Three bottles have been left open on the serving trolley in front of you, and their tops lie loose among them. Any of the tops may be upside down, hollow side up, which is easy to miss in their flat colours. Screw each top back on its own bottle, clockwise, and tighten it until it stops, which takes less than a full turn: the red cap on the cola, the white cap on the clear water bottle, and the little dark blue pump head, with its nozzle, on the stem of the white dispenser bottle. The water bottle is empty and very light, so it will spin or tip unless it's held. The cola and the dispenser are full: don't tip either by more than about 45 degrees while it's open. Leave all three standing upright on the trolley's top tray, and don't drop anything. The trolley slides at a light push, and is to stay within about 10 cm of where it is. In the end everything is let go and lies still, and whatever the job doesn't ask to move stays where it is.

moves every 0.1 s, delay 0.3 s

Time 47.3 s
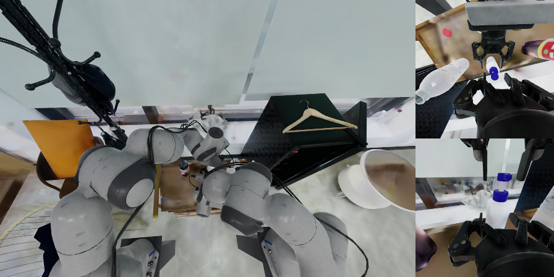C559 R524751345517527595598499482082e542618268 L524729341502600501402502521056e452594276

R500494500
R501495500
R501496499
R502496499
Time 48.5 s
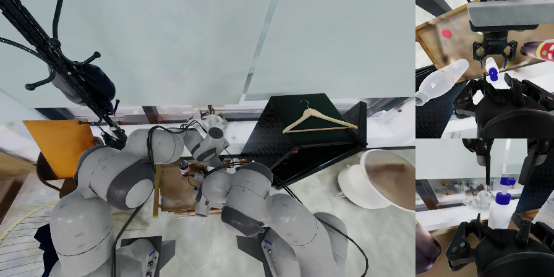C559 R522749345517526595598500482087e542617268 L523729340501600501402501521056e452594275

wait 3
R498496486 L501485500
R495492472 L501471500
R494492469 L501468499
R492487462498500501500 L492464497
R494483460496501501500 L483464495499500500500
R496479458495502502500 L474465493
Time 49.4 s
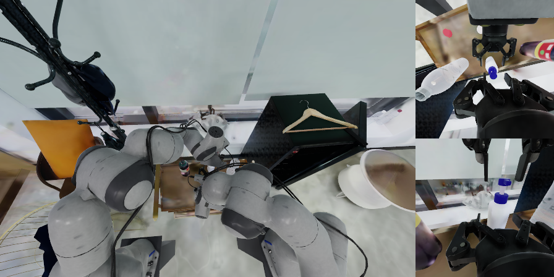C559 R522748341518526595598500482087e542616266 L523726341501600502402501520056e452592274

R497480468496501502500 L476473494
R502476477493503502500 L469477492498501499500
R506474485489505503500 L464480491498500499500
R509471488485507504500 L458481490
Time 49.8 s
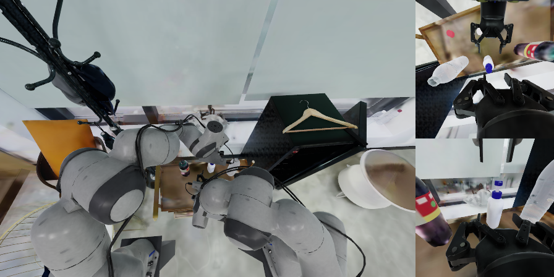C559 R520745329518529594598500481087e542611261 L519715341501600502402500518056e449586269

R507478492486505504500 L466485491
R508476494485506505500 L465484491499500499500
R510477492484507505500 L465483490
R510476490483508505500 L461481490499500499500
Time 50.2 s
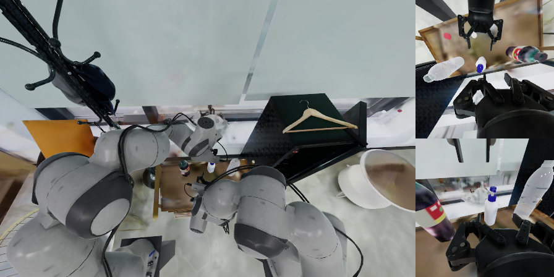C559 R521737324522536591597500476087e547602259 L509710340501600501401501516056e445581263

R506481492486505504500 L469485492
R506478492486505505500 L467483492500500500500
R507478491485507505500 L465483491
R508475490483508505500 L461481491499500499500
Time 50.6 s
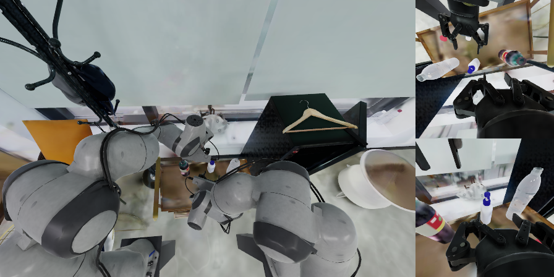C559 R524730322528548583595500469087e556591259 L498705339501600500401501513056e442576256

R504479494487506504500 L469485492
R507476495487506505500 L468484490499500499500
R510475494486507506500 L466484487499498499500
R513472492485508507500 L463483485498497499500
